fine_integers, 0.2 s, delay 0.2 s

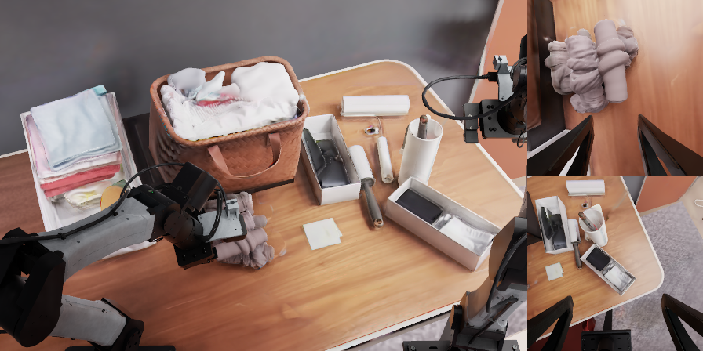R 269 -355 323, 47 0 -88, -1 -100 -1, 98. L 198 159 106, 36 -26 -90, -92 -26 -30, 51. Camera -540 62 1116, 67 -1 -74, -2 -100 0
26940,-35451,32291,-30435,195,-7663,9820,19811,15932,10610,-23703,18933,-7109,5063

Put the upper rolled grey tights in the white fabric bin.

26939,-35449,32291,-30435,194,-7662,9820,21364,14271,7744,-23917,18496,-7401,5012
